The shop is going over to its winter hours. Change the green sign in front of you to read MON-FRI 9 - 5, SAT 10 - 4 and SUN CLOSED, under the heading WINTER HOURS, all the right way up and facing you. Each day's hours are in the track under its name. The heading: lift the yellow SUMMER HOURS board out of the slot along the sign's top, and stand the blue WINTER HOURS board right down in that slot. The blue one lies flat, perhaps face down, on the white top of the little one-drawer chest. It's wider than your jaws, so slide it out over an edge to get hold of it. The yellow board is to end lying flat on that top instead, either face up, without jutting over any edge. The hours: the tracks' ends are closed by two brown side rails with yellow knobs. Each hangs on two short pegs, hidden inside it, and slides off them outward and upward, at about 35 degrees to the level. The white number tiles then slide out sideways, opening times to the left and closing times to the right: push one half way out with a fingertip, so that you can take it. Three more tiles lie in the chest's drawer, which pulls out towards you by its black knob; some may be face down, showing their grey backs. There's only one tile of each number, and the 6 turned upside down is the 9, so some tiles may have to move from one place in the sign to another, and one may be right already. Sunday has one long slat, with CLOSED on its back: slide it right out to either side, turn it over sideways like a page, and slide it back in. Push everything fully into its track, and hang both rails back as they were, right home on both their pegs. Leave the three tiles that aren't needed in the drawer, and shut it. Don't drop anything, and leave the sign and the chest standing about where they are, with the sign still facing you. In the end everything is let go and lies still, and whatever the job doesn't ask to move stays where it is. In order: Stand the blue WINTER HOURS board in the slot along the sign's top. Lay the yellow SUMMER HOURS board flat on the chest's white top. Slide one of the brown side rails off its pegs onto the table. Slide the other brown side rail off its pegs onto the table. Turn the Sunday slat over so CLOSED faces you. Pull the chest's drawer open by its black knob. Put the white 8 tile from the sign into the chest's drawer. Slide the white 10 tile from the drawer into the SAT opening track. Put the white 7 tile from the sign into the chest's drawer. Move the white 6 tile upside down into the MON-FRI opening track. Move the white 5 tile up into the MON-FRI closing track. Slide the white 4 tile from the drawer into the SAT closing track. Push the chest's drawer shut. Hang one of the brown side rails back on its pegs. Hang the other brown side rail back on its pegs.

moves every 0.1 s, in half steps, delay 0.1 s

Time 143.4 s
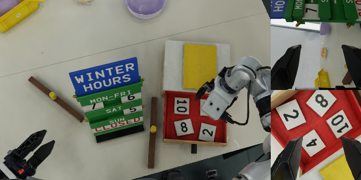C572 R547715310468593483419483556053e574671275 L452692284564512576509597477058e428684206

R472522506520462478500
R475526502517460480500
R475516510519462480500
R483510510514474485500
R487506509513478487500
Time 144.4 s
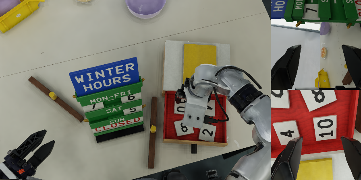C572 R537719312492600494402493516053e568667281 L452692284564512576509597477058e428684206

R489506510511482490500
R492502508508488494500
R496498507505494497500
R497496505
R497498505
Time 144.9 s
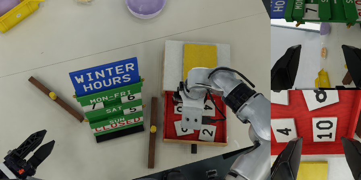C572 R536720313496600497400496509053e567668282 L452692284564512576509597477058e428684206

R497498505
R497498503
hold
hold
hold
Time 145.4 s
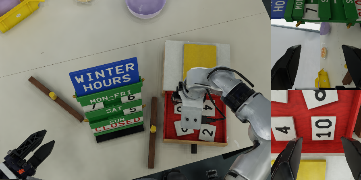C572 R535720313496600499400496508053e566668282 L452692284564512576509597477058e428684206

hold
R498506501
R495514503
R494528507
R496540507
R501542506
R503540503
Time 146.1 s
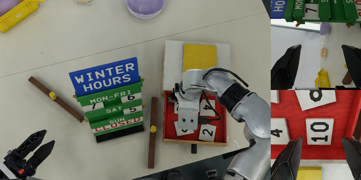C572 R533725314496600498400496506053e565670283 L452692284564512576509597477058e428684206

R506530501
R504522501
R504512501
R502508500
R504504501500502500460
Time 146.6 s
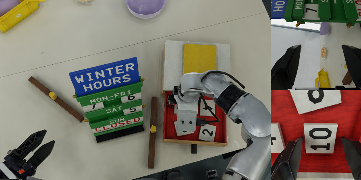C572 R534729314496600499400496506053e564672284 L452692284564512576509597477058e428684206

R502504499500502500460
R504504499500502500460
R504504499500502500460
R506502499499502498460
R505492497
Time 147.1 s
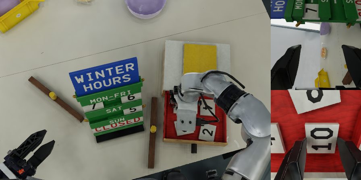C572 R534729314495600499400495507041e564672283 L452692284564512576509597477058e428684206

R503482495
R501462488
R492444482
R486430480501494504490
R480422481501490504490
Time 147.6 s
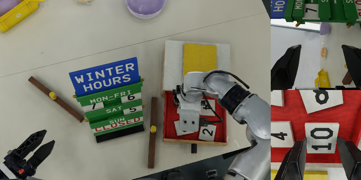C572 R535722312498600499400498507041e566669282 L452692284564512576509597477058e428684206

R469436466499474504490
R461452449497462503490
R455464438497452503490
R456464436499450504490e492464498
R455468438500450502490e487464501
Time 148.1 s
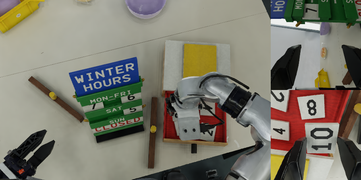C572 R527711304497600500402497482041e566663282 L452692284564512576509597477058e428684206

R460482437498452500490
R457498438494452499490
R454500445496450501490
R451508455498450501490
R452516462500450502490e456496520
